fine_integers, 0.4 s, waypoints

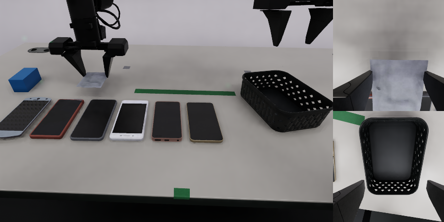R 355 -258 168, -14 -4 -99, 22 -98 1, 79. L 409 215 54, 0 0 -100, 0 -100 0, 63. Camera -100 10 302, 81 1 -59, 2 -100 1
35546,-25809,16833,30928,3441,-2218,7905,40935,21515,5389,-31412,68,-46,6276

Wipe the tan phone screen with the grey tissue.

35545,-25809,16833,30932,3439,-2189,7979,38248,15765,5698,-31408,156,-272,5852
